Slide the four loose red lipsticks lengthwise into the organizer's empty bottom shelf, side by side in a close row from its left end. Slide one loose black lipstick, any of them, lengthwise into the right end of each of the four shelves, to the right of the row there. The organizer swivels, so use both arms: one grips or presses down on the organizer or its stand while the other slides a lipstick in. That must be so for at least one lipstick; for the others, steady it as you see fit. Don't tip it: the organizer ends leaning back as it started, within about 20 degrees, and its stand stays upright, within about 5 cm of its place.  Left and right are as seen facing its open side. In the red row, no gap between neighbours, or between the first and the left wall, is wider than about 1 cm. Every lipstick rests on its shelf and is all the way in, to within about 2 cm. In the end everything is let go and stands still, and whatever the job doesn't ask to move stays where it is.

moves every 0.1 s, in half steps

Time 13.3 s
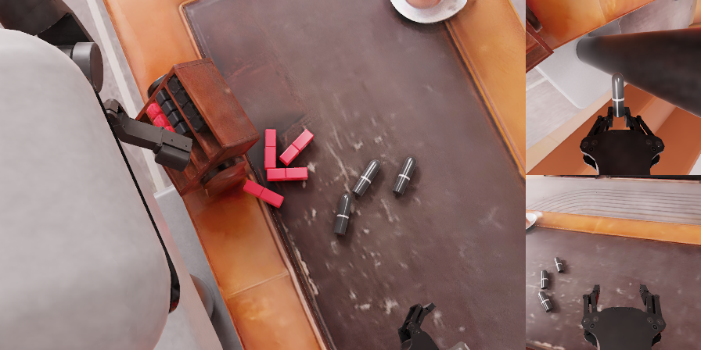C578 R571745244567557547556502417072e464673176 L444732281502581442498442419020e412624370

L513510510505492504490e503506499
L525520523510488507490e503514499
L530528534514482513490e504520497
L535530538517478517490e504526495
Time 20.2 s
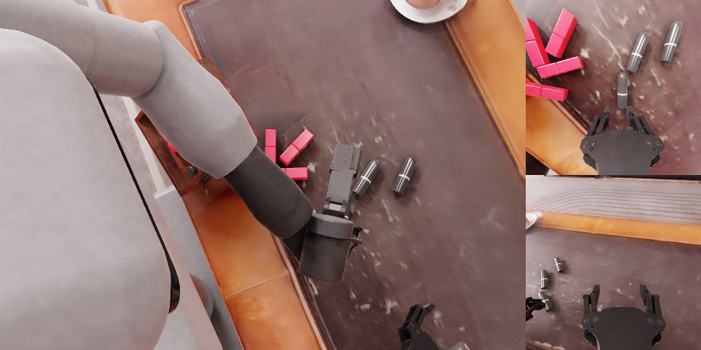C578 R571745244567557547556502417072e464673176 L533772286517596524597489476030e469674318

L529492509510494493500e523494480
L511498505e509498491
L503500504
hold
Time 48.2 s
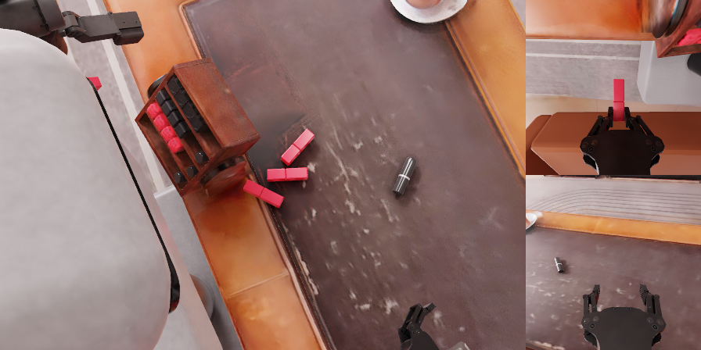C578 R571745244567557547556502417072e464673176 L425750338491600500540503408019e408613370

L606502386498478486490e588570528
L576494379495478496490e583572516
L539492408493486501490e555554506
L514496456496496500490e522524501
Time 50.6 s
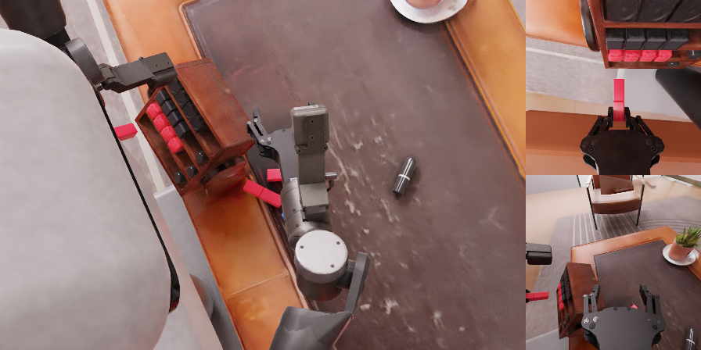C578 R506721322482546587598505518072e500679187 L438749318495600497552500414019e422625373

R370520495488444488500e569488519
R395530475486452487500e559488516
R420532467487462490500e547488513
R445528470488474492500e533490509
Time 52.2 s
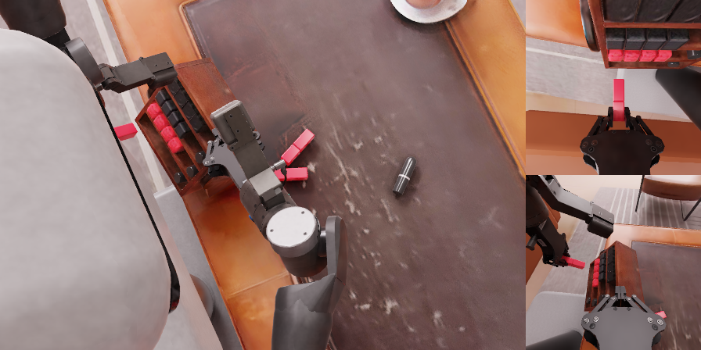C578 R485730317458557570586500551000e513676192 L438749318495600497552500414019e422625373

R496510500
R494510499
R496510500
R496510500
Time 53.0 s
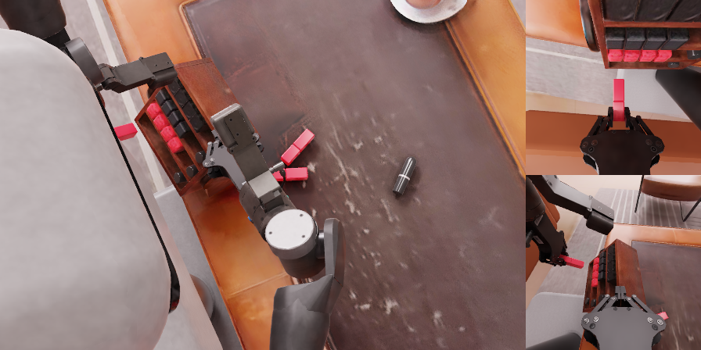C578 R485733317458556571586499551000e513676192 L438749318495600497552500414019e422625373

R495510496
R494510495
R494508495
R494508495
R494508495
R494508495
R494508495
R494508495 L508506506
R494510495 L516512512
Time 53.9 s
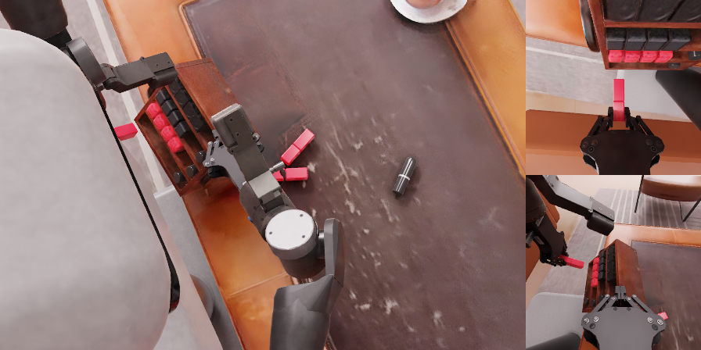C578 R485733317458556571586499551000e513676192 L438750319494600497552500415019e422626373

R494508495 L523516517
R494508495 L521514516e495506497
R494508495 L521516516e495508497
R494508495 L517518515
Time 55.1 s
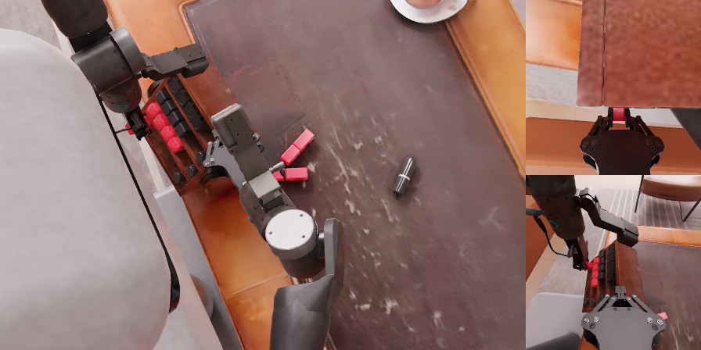C578 R485733317458556571586499551000e513676192 L448759326494600497552500414019e427631373

R494508495 L503502504
R494508495
R494508495 L502500501500500500493
R494508495 L502500501500500500491
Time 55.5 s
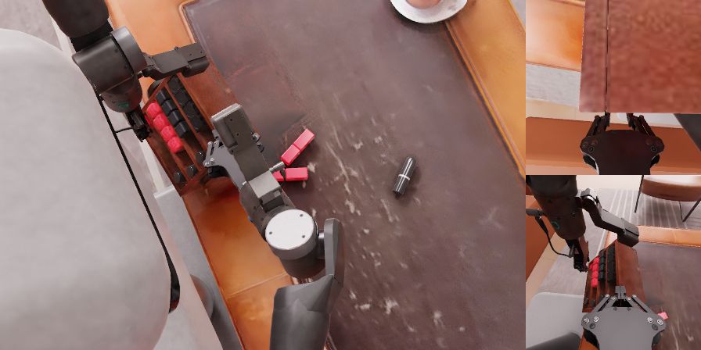C578 R485733317458556571586499551000e513676192 L448760327494600497552500415026e427631373

R494508495 L504500502500502500494
R494508495
R494508495
R494508495
R494508495 L489480510496504505508
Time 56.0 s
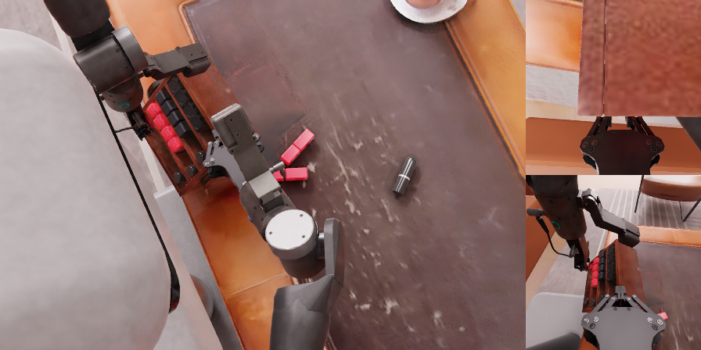C578 R485733317458556571586499551000e513676192 L449760327494600497552500414023e427631373

R494508495 L479460521492510512508
R494508495 L482448544491510514505
R494508495 L488442558491510514500
R494508495 L496442571492510512500
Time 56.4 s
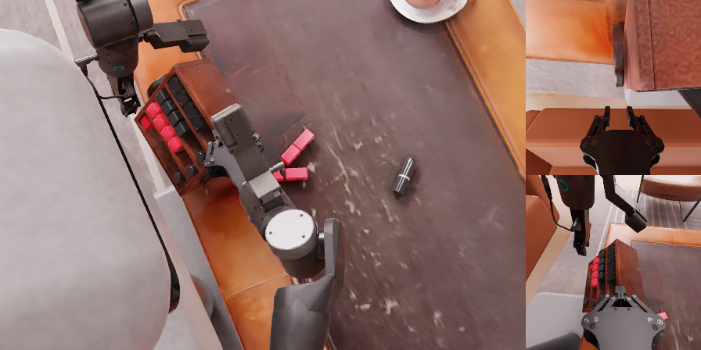C578 R485733317458556571586499551000e513676192 L444750334483598491544499410030e419621373

R494508495 L502444572492510512500
R494508495 L502450576495508511500
R494510495 L504454572494506508500
R494510495 L504474544
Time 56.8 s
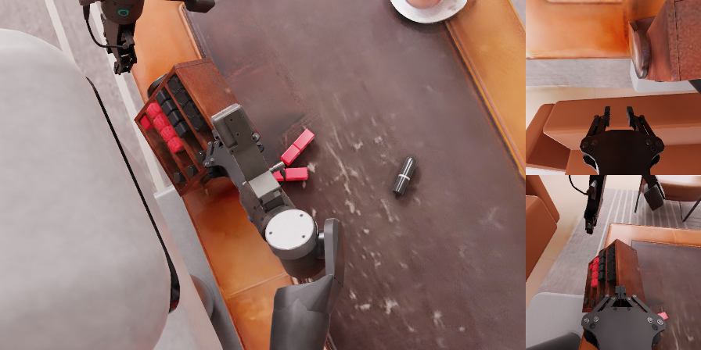C578 R485733317458556571586499551000e513676192 L443739349473595486537497407030e412614372

R494508495 L505492518
R494508495
R494508495
R494508495
R494508495
R494508495
R494508495
R496482476505498504500
R497454459511498510500
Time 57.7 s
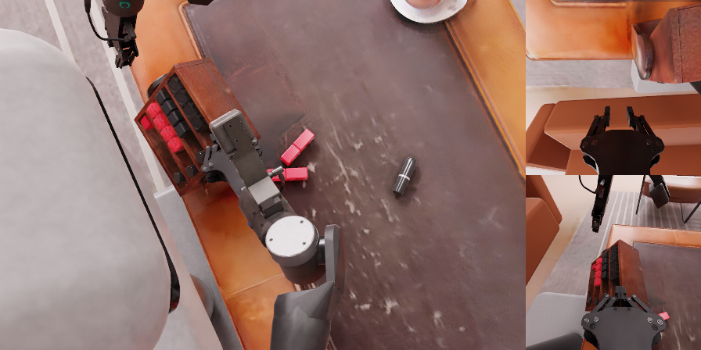C578 R484730314456554572586500552000e513675188 L443738350473595486537497407030e411614371

R506436435512500508531
R508434417511500505531
R507434409507500503523
R507434409505500504506
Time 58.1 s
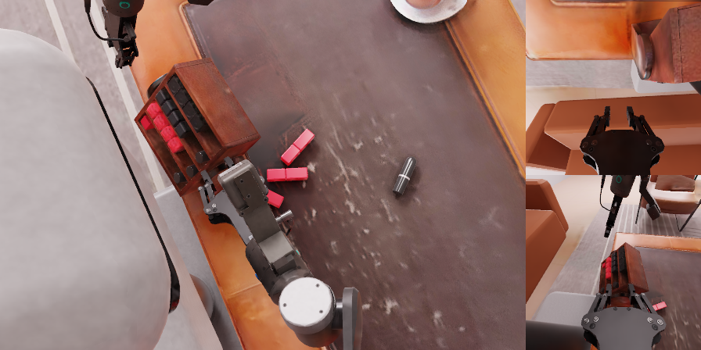C578 R486717297455548575586500552030e514668169 L443738350473595486537497407030e411614371

R505434408505500503500
R506436406505500503500
R508436407
R510438408502500501500
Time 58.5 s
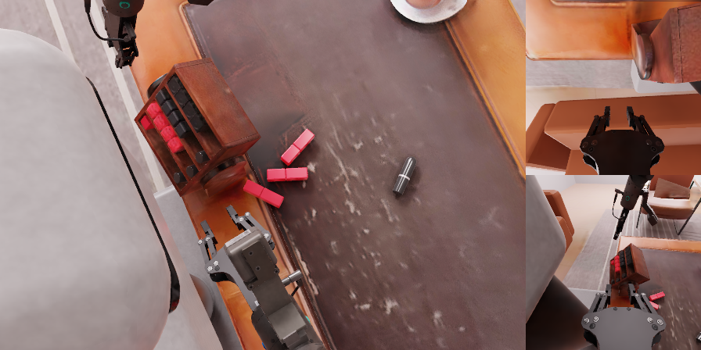C578 R488704278454544577586500551030e515651151 L443738350473595486537497407030e411614371

R507438409
R505440408502500501500
R505448418
R505458427502498501500
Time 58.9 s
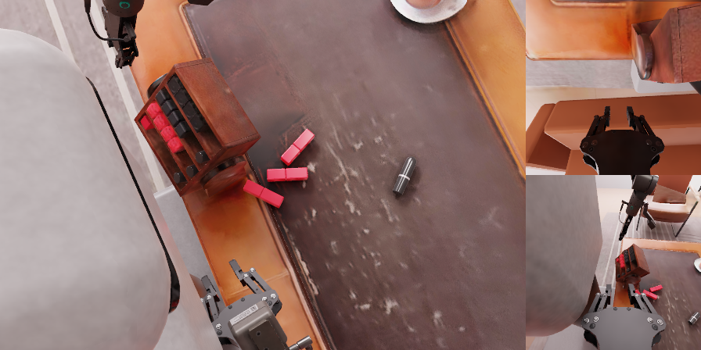C578 R490693262454543578586500551030e517629139 L443738350473595486537497407030e411614371

R503476460
R501496487
hold
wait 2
L504502502501502498500e504502502
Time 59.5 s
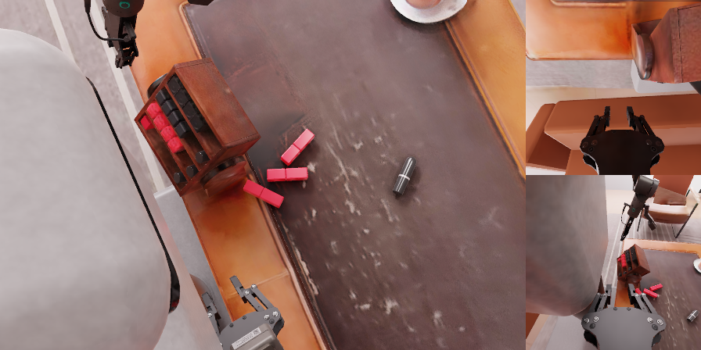C578 R490690257453542578585500552030e517621138 L444738350474595486537497407030e412614372

L515508509503504495500e507504503
L531516519502504490500e514506504
L547522531504508486500e519510507
L561528539507512481500e523512507
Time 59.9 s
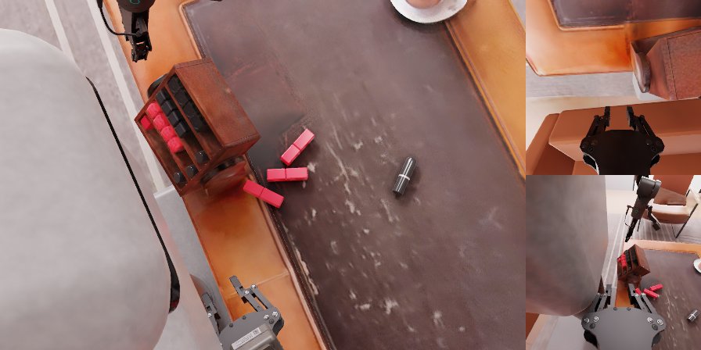C578 R490690257453542578585500552030e517621137 L451741355481598490531496405030e414615372

L576530540507514477500e527514508
L584528541505518476500e532516508
L594526539504524473500e536518508
L600524536502530472500e540520508
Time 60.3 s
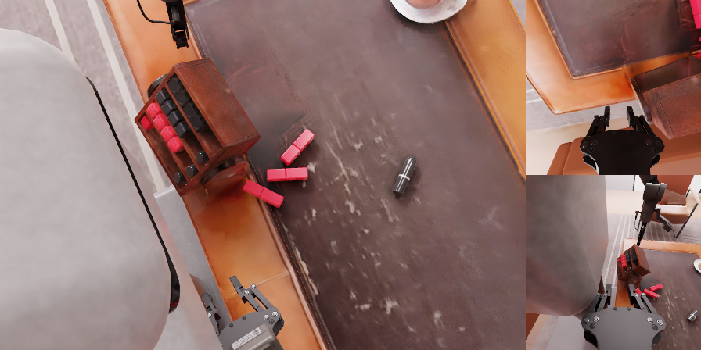C578 R490690257453542578585500552030e517621137 L468746362497600494518495402030e420617374

L602522528501534474500e543520507
L599518520498538475500e544522505
L591516509497544479500e545522503
L580514504498546481500e546522501
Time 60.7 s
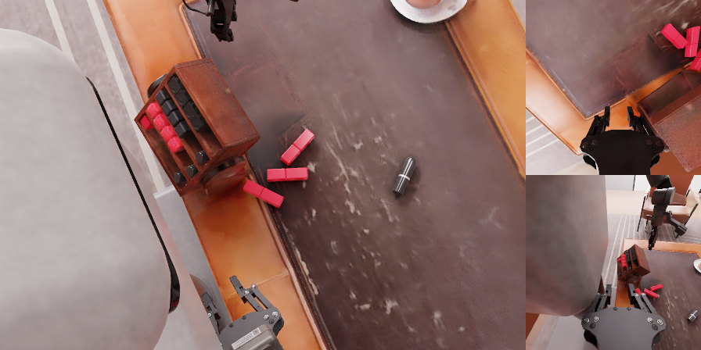C578 R490690257453542578585500552030e517621137 L490750366515598490482493402030e429622375

L571512495496548485500e546520501
L554512492497550492500e545520499
L541512493497550496500e544520496
L528512491497548501500e542520495
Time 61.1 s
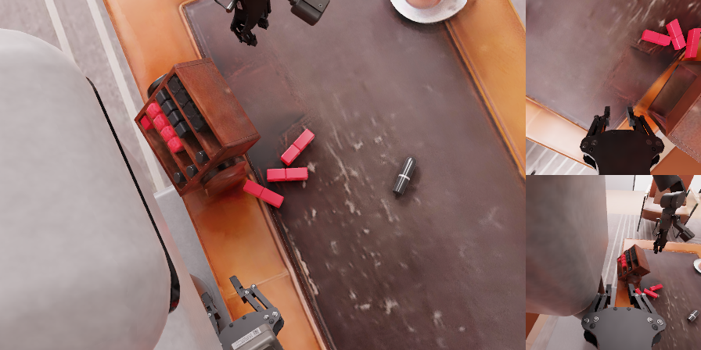C578 R490690257453542578585500552030e517621137 L499752364516597482450492414030e437626375

L513512495497546505500e538518494
L504512497499542506500e536516495
L496512503500538509500e531514495
L491510505501532512500e528512493
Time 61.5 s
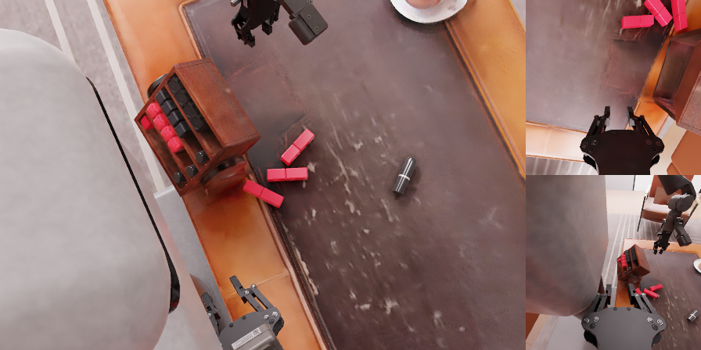C578 R490690257453542578585500552030e517621137 L500754364502598479424488436030e445629374

L495506506503524508500e522510495
L494504504501518507500e515506496
L496504503500510504500e510506498
L504502502e505502498
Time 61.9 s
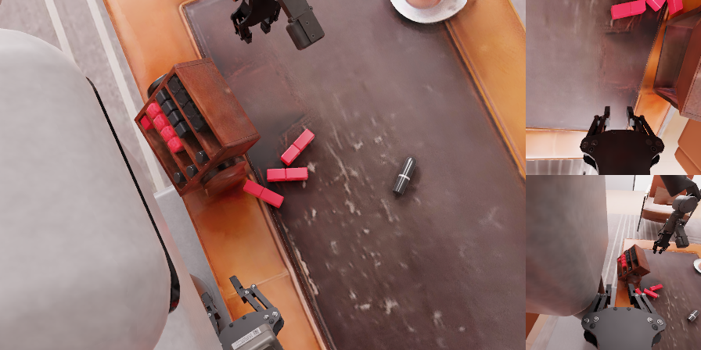C578 R490690257453542578585500552030e517621137 L499755365495598480418485445030e448630373

hold
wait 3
L503504495498504499500e503502499
L510510478497518496500e513508495
L518518457497534496500e527516490
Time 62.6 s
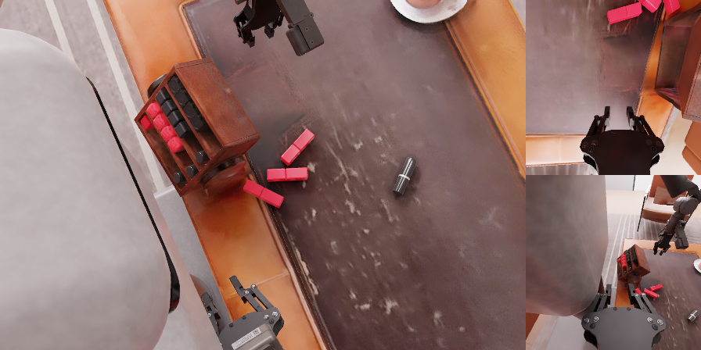C578 R490690257453542578585500552030e517621137 L501756363495598480413486453030e450631372

L524526434494550495500e541524484
L528532412492564494500e553532476
L522536396489574495500e562536467
L515538381486584496500e568540459
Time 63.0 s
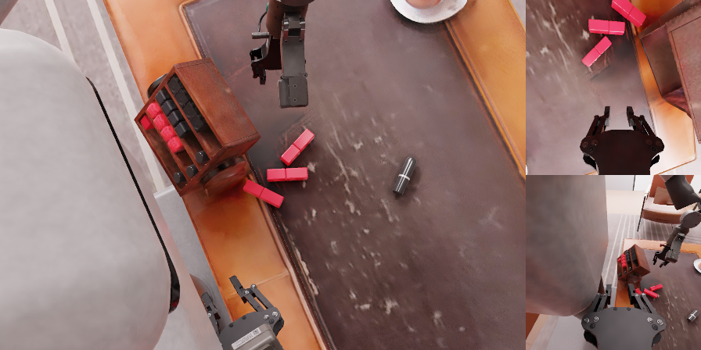C578 R490690257453542578585500552030e517621137 L506762344489597477401489502030e461638367

L506538379487594499500e570544449
L495534374488598501500e570544440
L489530378488600503500e567544432
L482526388489602506500e563542426
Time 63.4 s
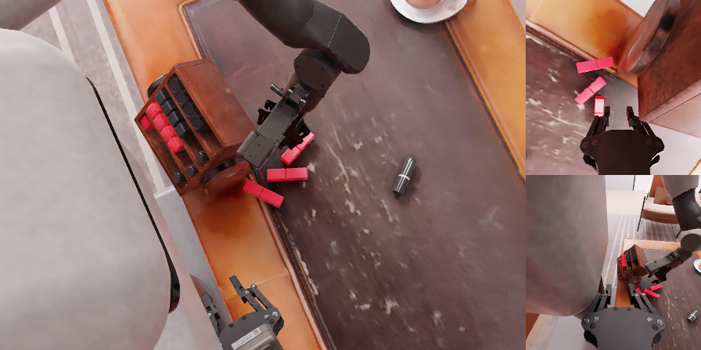C578 R490690257453542578585500552030e517621137 L505769320473595484429491570030e475646354

L483522404493600506500e558538423
L486514416496596505500e550532422
L495508431500588504500e543526423
L502504444503578504500e536522427
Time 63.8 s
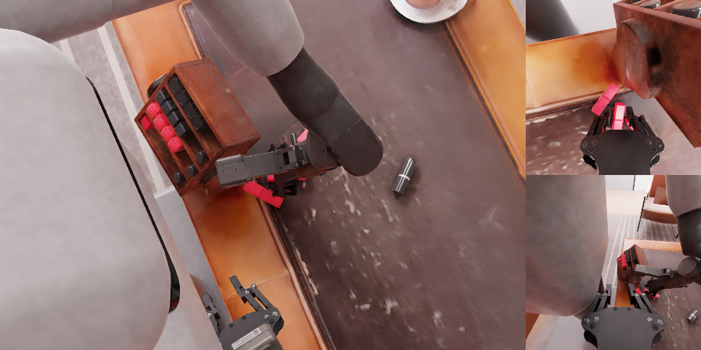C578 R490690257453542578585500552030e517621137 L504771306465594505490491599030e485652339

L507500452503568504500e529518434
L511498463504556502500e519514445
L511498472504540502500e513510458
L504498482502522501500e507506475
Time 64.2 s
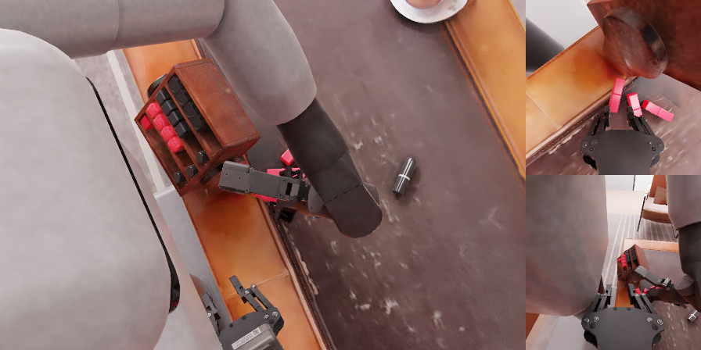C578 R490690257453542578585500552030e517621137 L506770299469593520526488596030e489654329

L501500494502508501500e502504490
hold
L497502496
L498502495
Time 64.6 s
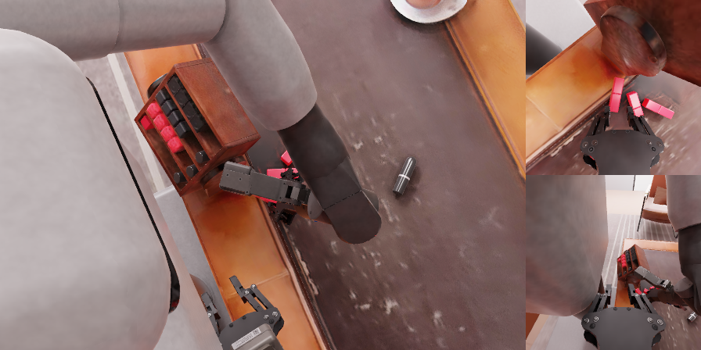C578 R490690257453542578585500552030e517621137 L506770299469593522529487595030e490655328

L499500497
L499500497
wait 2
L498512499500502500510
L498524499500502500510
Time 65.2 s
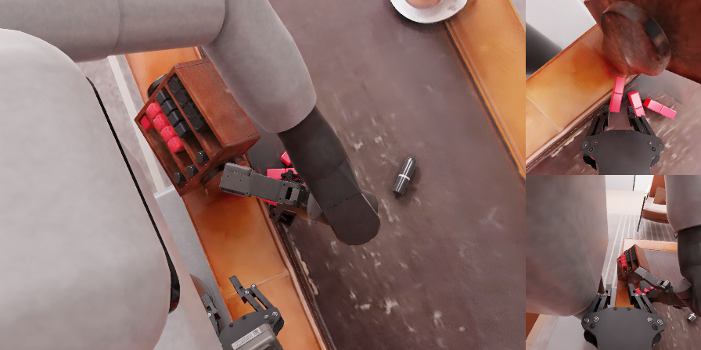C578 R490690257453542578585500552030e517621137 L507772298469593521529488595036e489656327

L495526497500502500506
L496526500
L497528501
L497524501
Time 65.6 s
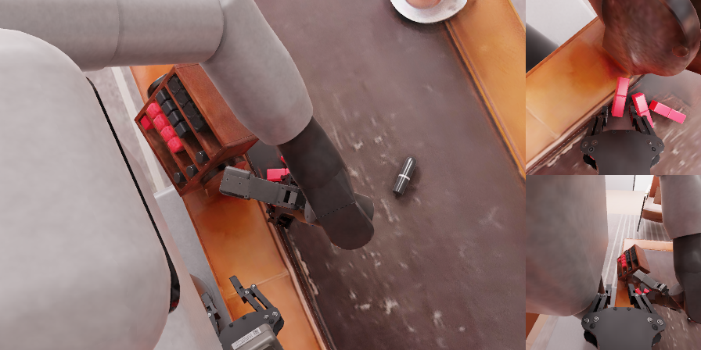C578 R490690257453542578585500552030e517621137 L506777298470593521530488595039e489658323

L497520501
L497516501
L499510502500500500460
L499504502500500500460
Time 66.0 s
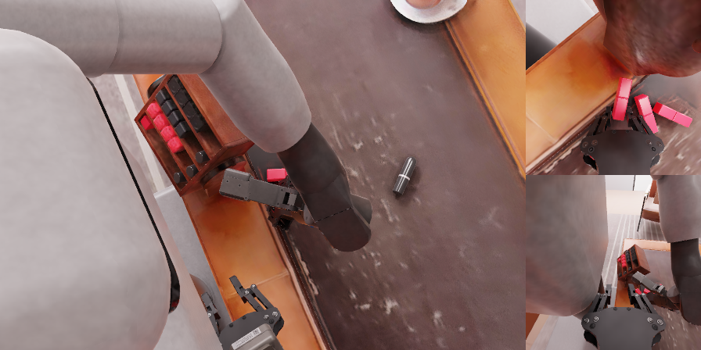C578 R490690257453542578585500552030e517621137 L506780298469593521530488595026e488660320

L498502504500500500474
L499502502500500500482
L499500502502500501482
L501500503502500501482
